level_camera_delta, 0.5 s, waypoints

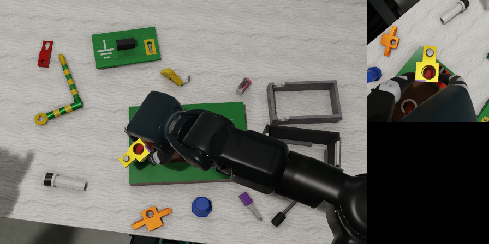R -74 851 252, -24 97 -10, -67 -9 74, 32, tips -6 66 201, 0 115 198, -12 80 139, -35 88 135, -57 99 133. L -338 782 197, 31 94 12, 29 -21 93, 48, tips -17 71 180, -7 172 173, 5 111 123, 28 117 119, 51 127 115. Camera 1006, 0 94 33, 100 0 0

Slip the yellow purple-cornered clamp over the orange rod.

R580479532486547520468 L500500500500500500505t500501500
